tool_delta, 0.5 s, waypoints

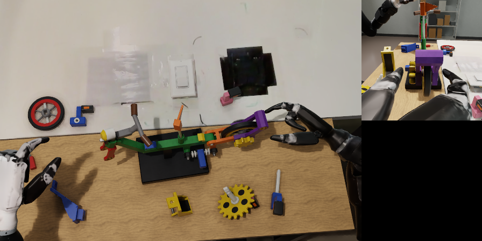R 204 955 351, -99 4 -15, -15 -1 99, 55, tips 16 78 172, 15 146 190, 6 91 124, -8 97 116, -31 110 118. L -245 816 248, 68 24 69, -28 -79 55, 40, tips -12 92 164, -12 153 170, -3 110 116, 11 112 111, 35 114 109. Camera 1118, 0 94 35, 100 0 0

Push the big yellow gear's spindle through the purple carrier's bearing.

R495441493487461483487t500501500i500496500 L500500500500500500507t500500500i500500500
